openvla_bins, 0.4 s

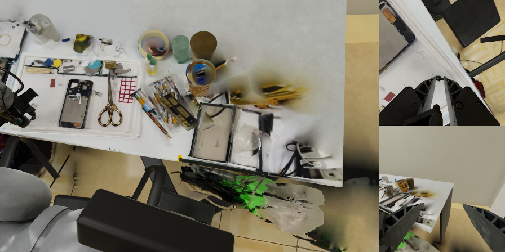R 515 172 617, -17 -85 50, 98 -17 5, 78. L -483 -28 884, 1 25 97, -69 70 -17, 16. Camera 864, 0 -26 -97

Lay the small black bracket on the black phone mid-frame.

128 128 128 128 128 128 255 130 124 113 129 126 122 0
